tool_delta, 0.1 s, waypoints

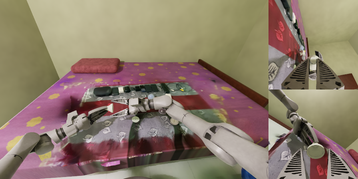R -139 490 527, -96 26 12, -4 -56 83, 86. L -187 489 514, 78 -7 62, 3 -99 -15, 24. Base. Camera 615, 0 54 84, 100 0 0

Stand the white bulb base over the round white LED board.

R503501501500500500501 L500500500500500500496 B500500500
